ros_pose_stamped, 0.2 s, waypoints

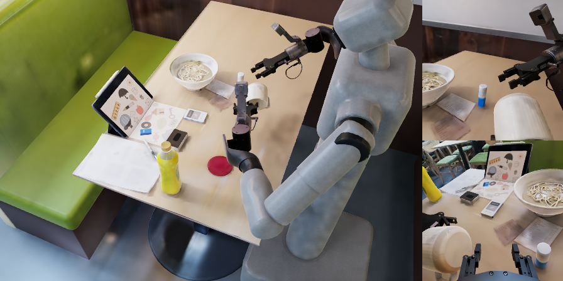R 367 -279 149, 70 61 -36, 57 -79 -22, 49. L 361 -132 109, 22 -94 -25, -95 -27 15, 6. Camera 90 895 1090, 25 -61 -75, -93 -37 0
right_pose: {position: {x: 0.3668, y: -0.2787, z: 0.1491}, orientation: {x: -0.802, y: -0.195, z: -0.501, w: 0.259}}
right_gripper: {position: 0.0493}
left_pose: {position: {x: 0.3607, y: -0.1325, z: 0.1091}, orientation: {x: 0.657, y: -0.440, z: 0.449, w: 0.416}}
left_gripper: {position: 0.0060}

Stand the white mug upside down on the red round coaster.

right_pose: {position: {x: 0.3555, y: -0.2227, z: 0.1697}, orientation: {x: -0.758, y: -0.225, z: -0.484, w: 0.375}}
right_gripper: {position: 0.0466}
left_pose: {position: {x: 0.3845, y: -0.0795, z: 0.1463}, orientation: {x: 0.602, y: -0.407, z: 0.529, w: 0.437}}
left_gripper: {position: 0.0000}
